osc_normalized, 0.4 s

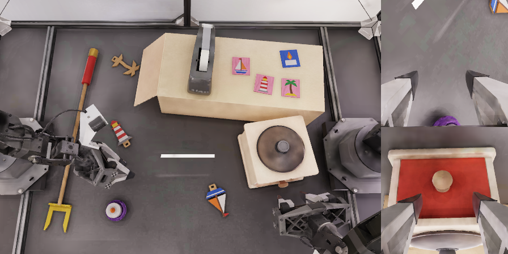R -114 -238 111, 51 10 -86, -15 99 2, 48. L -43 153 81, -9 -69 -71, -61 -53 59, 46. Camera -161 4 795, 30 -1 -95, 0 -100 1

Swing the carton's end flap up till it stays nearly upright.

[0.009, 0.002, -0.017, 0.006, -0.004, 0.005, -0.59, 0.233, -0.018, 0.007, -0.268, 0.327, 0.635, -0.52]
